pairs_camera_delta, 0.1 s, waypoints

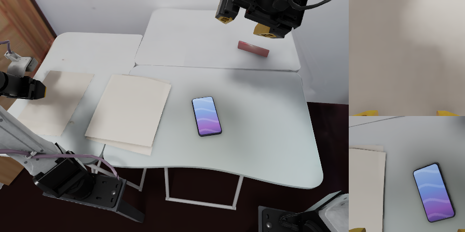R 120 -164 363, -12 2 99, 95 30 11, 52. L -457 -79 691, 11 10 99, 99 7 -12, 32. Camera 554, -8 -53 -84

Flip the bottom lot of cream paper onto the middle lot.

R: position x=+0 y=+0 z=+0 rotation rx=+0.6 ry=-0.3 rz=-0.5 grip=-1 | L: position x=-41 y=-7 z=+23 rotation rx=+3.2 ry=+3.1 rz=+2.0 grip=+1
